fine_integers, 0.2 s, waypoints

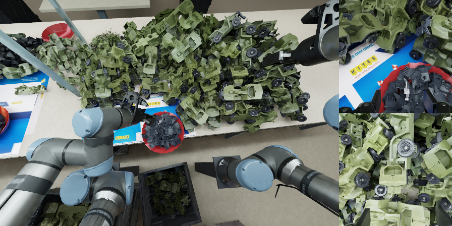R 381 -404 415, 46 -2 -89, 1 -100 2, 88. L 295 79 198, 39 -42 -82, -59 -79 13, 62. Camera 70 2 759, 37 -4 -93, -6 -100 2
38147,-40440,41535,30318,158,7418,8760,29526,7907,19803,26157,-8091,7426,6157

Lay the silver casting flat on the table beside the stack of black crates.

38148,-40439,41537,30318,158,7419,8760,28272,4828,13022,25714,-8748,7372,6234
